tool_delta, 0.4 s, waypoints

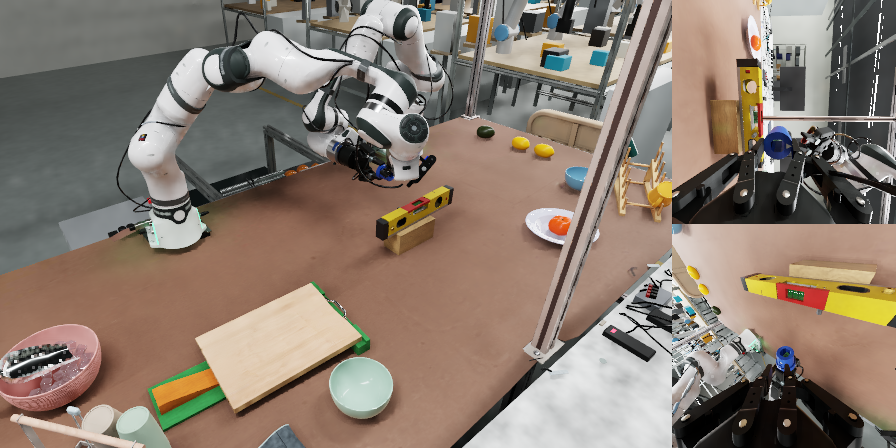R 167 601 1242, -2 64 77, -63 59 -51, 23. L 136 656 1317, 65 1 -76, -1 -100 -1, 48. Camera 857, -1 55 84, 100 1 0

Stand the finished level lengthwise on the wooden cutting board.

R539516504480512458501 L500500500500500500460
